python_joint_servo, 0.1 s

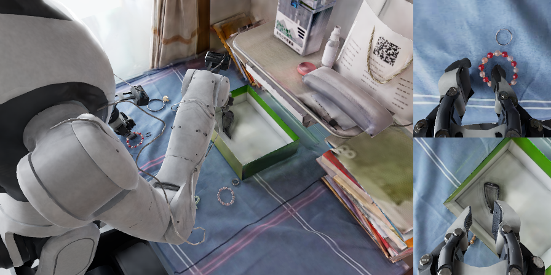R joints -61 -89 51 -90 -78 1 67, 464 73 131, 49 42 -76, 65 -76 0, 29. L joints 117 -63 -67 -124 76 28 -54, 217 205 15, 41 -3 -91, -6 -100 1, 26. Camera -24 -572 920, 37 53 -77, 83 -56 1
right.servo_j([-1.065, -1.562, 0.885, -1.576, -1.356, 0.012, 1.169])
right.gripper.move(0.029)
left.servo_j([2.045, -1.094, -1.177, -2.164, 1.318, 0.481, -0.943])
left.gripper.move(0.026)

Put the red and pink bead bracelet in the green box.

right.servo_j([-1.102, -1.517, 0.898, -1.659, -1.345, 0.005, 1.202])
right.gripper.move(0.026)
left.servo_j([2.035, -1.093, -1.174, -2.160, 1.319, 0.477, -0.954])
left.gripper.move(0.000)
